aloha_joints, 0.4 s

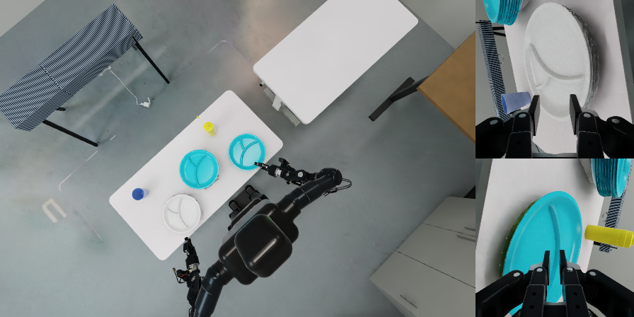R joints -24 -51 43 105 -46 -15 18, 238 -279 93, 76 32 -56, 52 22 83, 14. L joints 53 56 -67 -103 44 3 -30, 182 371 141, 78 -24 -58, -55 17 -82, 35. Camera 261 -131 1461, 7 -6 -100, -68 -74 0
[0.925, 0.972, -1.177, -1.800, 0.765, 0.044, -0.516, 0.40, -0.421, -0.888, 0.758, 1.827, -0.797, -0.262, 0.317, 0.16]

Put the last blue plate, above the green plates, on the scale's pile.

[0.925, 0.972, -1.177, -1.800, 0.765, 0.044, -0.516, 0.41, -0.539, -0.916, 0.788, 1.659, -0.734, -0.170, 0.529, 0.15]
